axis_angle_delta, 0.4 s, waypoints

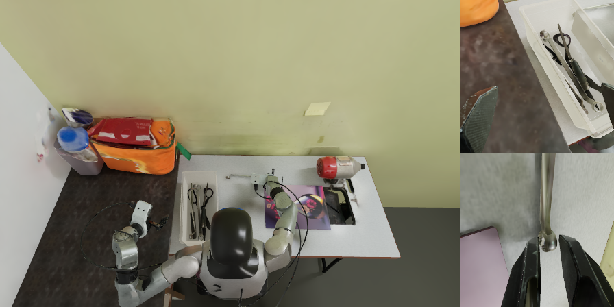R 437 -191 19, 58 -7 -81, 81 -7 58, 14. L 161 280 255, 73 -33 -60, -37 -93 5, 82. Camera -152 21 1124, 56 -1 -83, 0 -100 1

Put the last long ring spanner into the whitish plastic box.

right position: -2.8 -0.1 0.2; rotation: -0.19 0.98 0.04 1.0; gripper: 0.0
left position: 0.0 0.0 0.0; rotation: 0.73 -0.25 -0.64 0.1
